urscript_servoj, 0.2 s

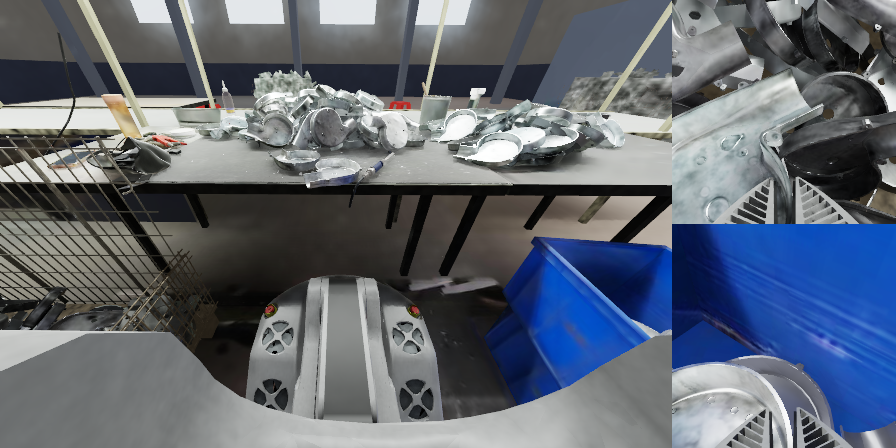R joints -97 -44 46 -59 41 -42 -5, 24 -918 -346, 36 -60 -72, -84 -55 4, 14. L joints 129 16 -63 -93 -64 48 17, -210 787 -408, 25 50 -83, 93 -36 7, 11. Base. Camera -240 24 277, 81 0 -59, 0 -100 1
servoj([-1.6929, -0.7670, 0.7985, -1.0311, 0.7104, -0.7248, -0.0887]) # right
rq_move(225) # right
servoj([2.2568, 0.2758, -1.0931, -1.6298, -1.1184, 0.8308, 0.2895]) # left
rq_move(231) # left
set_base([0.000, 0.000, 0.0000])

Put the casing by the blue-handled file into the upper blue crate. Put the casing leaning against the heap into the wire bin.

servoj([-1.6925, -0.7670, 0.7985, -1.0307, 0.7101, -0.7243, -0.0896]) # right
rq_move(186) # right
servoj([2.2557, 0.2761, -1.0928, -1.6298, -1.1177, 0.8301, 0.2895]) # left
rq_move(185) # left
set_base([0.000, 0.000, 0.0002])
